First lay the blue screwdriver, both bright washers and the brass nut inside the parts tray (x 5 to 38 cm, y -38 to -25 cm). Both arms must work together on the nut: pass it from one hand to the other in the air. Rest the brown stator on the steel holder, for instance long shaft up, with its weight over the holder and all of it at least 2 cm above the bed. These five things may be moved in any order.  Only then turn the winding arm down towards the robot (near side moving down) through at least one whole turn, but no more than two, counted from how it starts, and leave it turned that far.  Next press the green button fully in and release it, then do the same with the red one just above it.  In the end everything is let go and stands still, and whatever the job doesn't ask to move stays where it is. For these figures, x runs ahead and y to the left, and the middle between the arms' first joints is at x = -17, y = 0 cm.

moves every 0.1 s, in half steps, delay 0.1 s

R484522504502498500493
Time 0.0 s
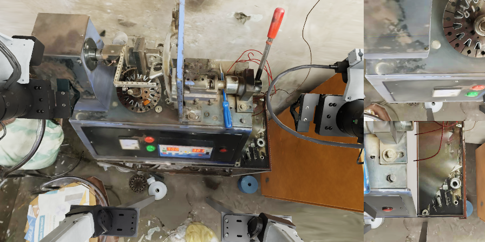C574 R570609292499589545600502498098 L436607299503588548600500495098

R469542507502496500493
R455558508504496500489
R453554513508498497492
R458548518512502497489
R460546522514504497492
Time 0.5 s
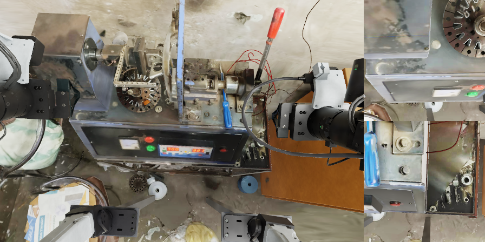C574 R561621291496590543600502504082 L436607299503588548600500495098

R462548524514504499489
R460548524514504499492
R460548524514504499489
R458546524516502498492
R460546524516504498489
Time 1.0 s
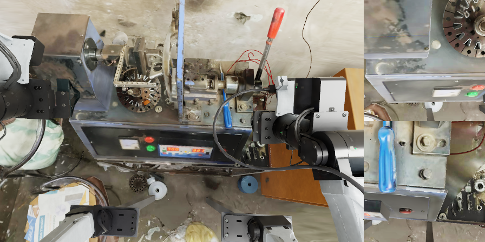C574 R552634293496590544600501507067 L436607299503588548600500495098

R460546524516504498492
R460546528516504500488
R461548530514504501492
R467550535514504501492
R470556539512504501500
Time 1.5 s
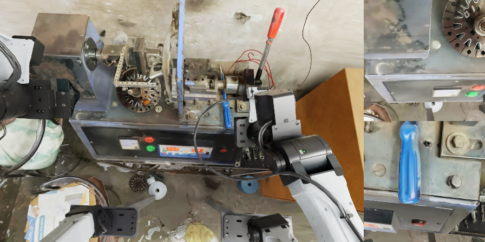C574 R542647295495588548599500510049 L436607299503588548600500495098

R480558542510506499500
R486550542510506499500
R492538539510504501500
R495520531510504501500
R497516526508504501500
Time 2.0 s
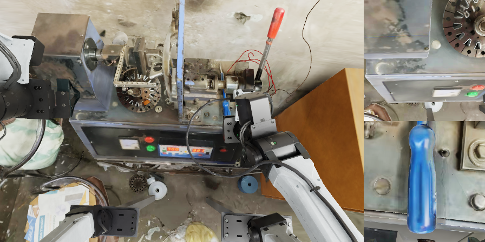C574 R539659300496587549600500510047 L436607299503588548600500495098

R498516524506504499500
R502522520
R503524514
R503520512
R503518514
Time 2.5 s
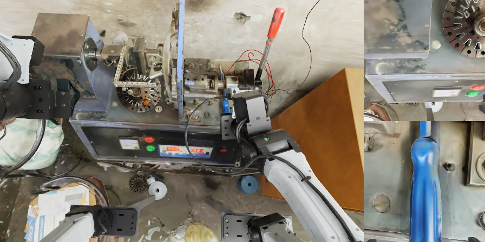C574 R539662303495586550600500509047 L436607299503588548600500495098

R503518514
R503518512
R503512508
R505508506
R504504504
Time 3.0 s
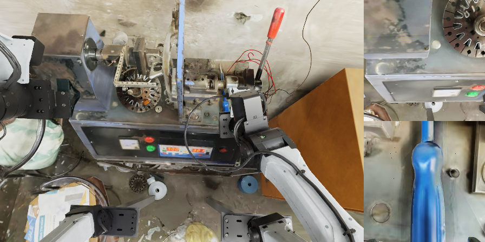C574 R538664305495586551600500509047 L436607299503588548600500495098

R504506502
R504506500
R506506499
R506506499
R506506499
R504506500
R504506500
R504506500
R506506499
R506506499
R504504500
R502504500
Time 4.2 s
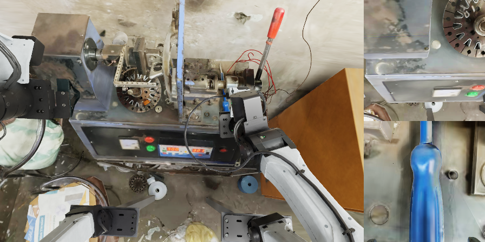C574 R538664305496586551600499509047 L436607299503588548600500495098

hold
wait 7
R499518510
R500532516
R500534516
R500528518
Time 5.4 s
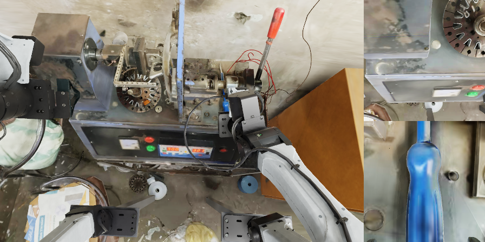C574 R539670305497587549600499508047 L436607299503588548600500495098

R500516522506498501500
R500514522506498503500
R500514518
R497510514
R495510513
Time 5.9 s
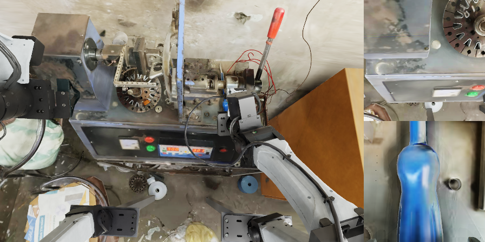C574 R539673308497586551600499507047 L436607299503588548600500495098

R497510510
R497514510
R497512508
R495506507
R496502504
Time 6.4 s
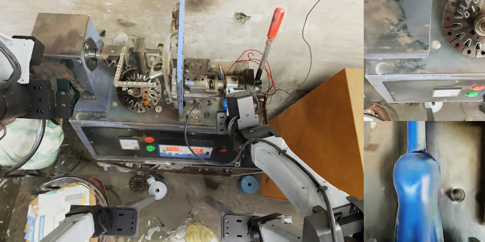C574 R539676310497586551600499507047 L436607299503588548600500495098

R496500504500496500494
R496500502500496500494
R496500500500496500488
R496498502500496500488
R496498502500496500488
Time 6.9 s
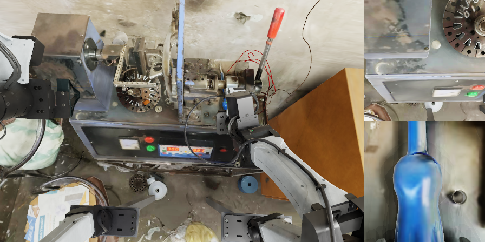C574 R539676310497586551600499507035 L436607299503588548600500495098

R496498502500496500488
R496498502500496500488
R496498502500496500488
R498498502500496500494
R496498502500496502494
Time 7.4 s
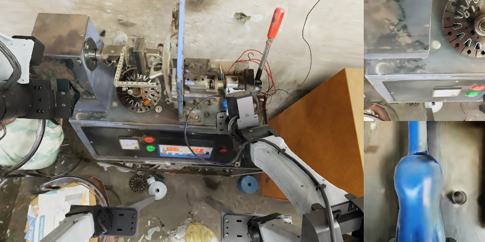C574 R539676310497586551600499507025 L436607299503588548600500495098

R496498502500496502494
R498498502500498502504
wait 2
R502490474
R503484447
R506484419
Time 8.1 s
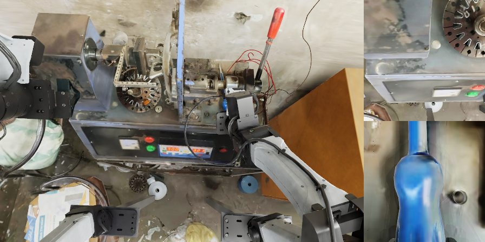C574 R539676309497586552600499508025 L436607299503588548600500495098

R507484407
R503486407
R504488411
R506490413
R510492413
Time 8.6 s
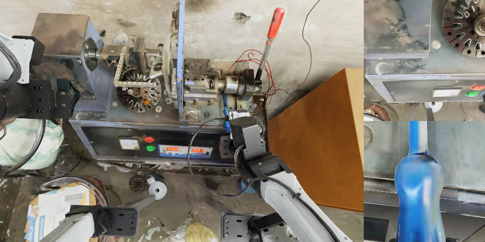C574 R540674289494585552599500511025 L436607299503588548600500495098

R517496410500506498500
R523498407498508498500
R547492425496514496500
R569488441494520497500
R589490461493524495500
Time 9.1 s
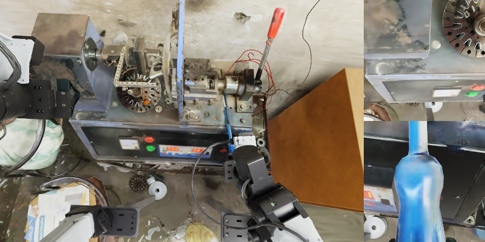C574 R544671275495584554600501507025 L436607299503588548600500495098

R595494469491520495500
R586506478492508497500
R579514486494498499500
R568524497498490500500
R559530506500482502500
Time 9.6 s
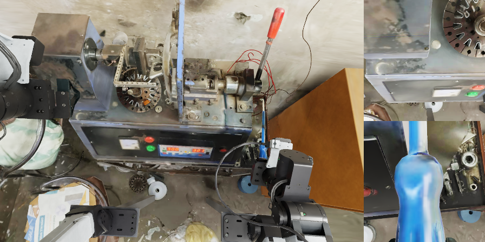C574 R564670272508585552599499488025 L436607299503588548600500495098

R552532517504478502500
R555528527510476499500
R556528535514476499500
R558532539516478496500
R552540541518480494500
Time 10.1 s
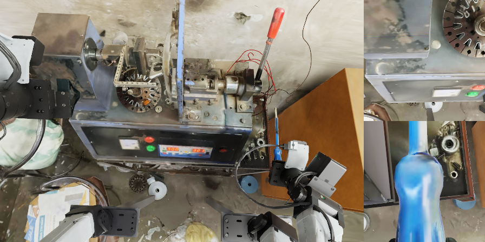C574 R579681271504589546599501488025 L436607299503588548600500495098

R548546542519484492500
R540550540519486492500
R536554541519488492500
R526560540519490492500
R518562540519492490500
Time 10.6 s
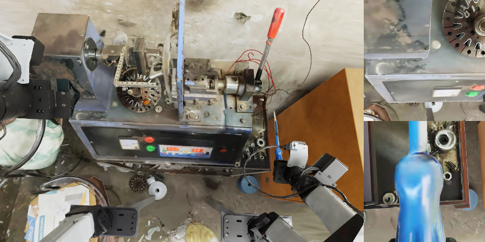C574 R586696273500590544600503493025 L436607299503588548600500495098

R514562539519494490500
R514560543521496490500
R514560545521496490500
R512560545521496490500
R513560547521498490500
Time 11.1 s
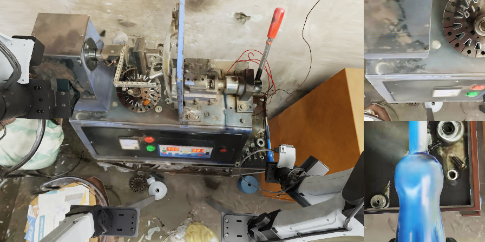C574 R585715273499590544600504495025 L436607299503588548600500495098

R519558550521500490500
R517560553519500490500
R513560551517500492500
R503560554514500495500
R497560557512502495500
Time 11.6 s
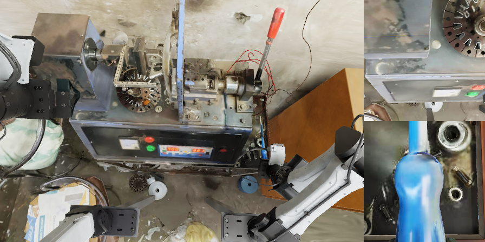C574 R586733280501587549600500498025 L436607299503588548600500495098

R490554563508502497500
R486552568506502499500
R485542572
R481538572502504502500
R474538567498504504500
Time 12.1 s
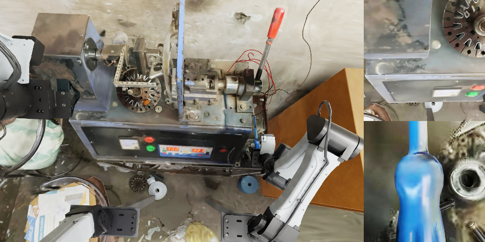C574 R584743294502585553600497501025 L436607299503588548600500495098

R472542561497504506500
R479534530493504507500
R480538518491506507500
R481538512491506507500
R483540512490504505500
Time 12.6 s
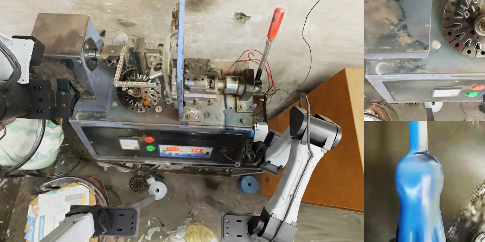C574 R581748306501584555600497502025 L436607299503588548600500495098

R483536514492502505500
R487534507494502505500
R490534501494504505500
R489528493492504505500
R489522493494502505500
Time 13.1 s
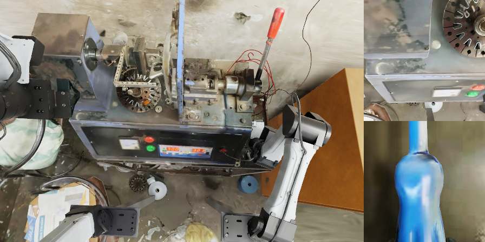C574 R580755310501584554600498502025 L436607299503588548600500495098

R490520497496502502500
R490522499
R490524497
R490522499
R492518499
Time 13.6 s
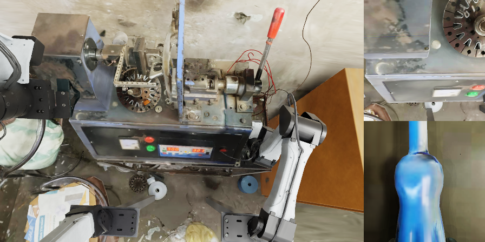C574 R579758310501585553600498502025 L436607299503588548600500495098

R492512497
R491508495
R491506495496502504500
R491506495
R491506495
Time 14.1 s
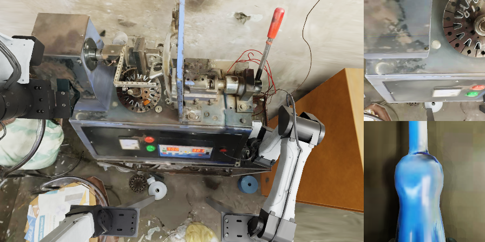C574 R579759311501585553600498502025 L436607299503588548600500495098

R491506495
R491506495
R491504495
R493504495
R496502496
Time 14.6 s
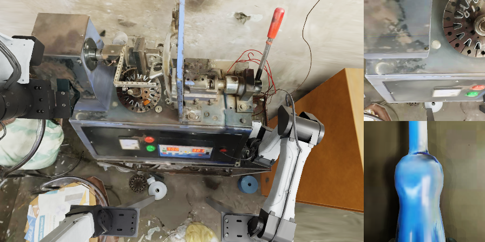C574 R579759311500585552600499501025 L436607299503588548600500495098

R498502496
R498502496
R498502496
R498502496
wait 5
R500498500500500500516
R500498502500500500516
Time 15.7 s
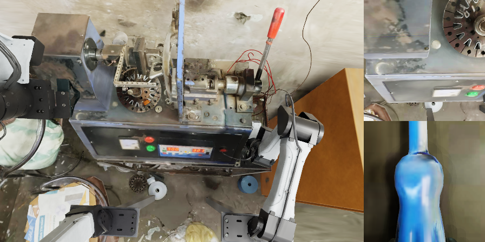C574 R578760310500586552600499501029 L436607299503588548600500495098

R500498502500500500511
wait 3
R505470493
R510442483
R516414482504500500500
R518424504508500497500
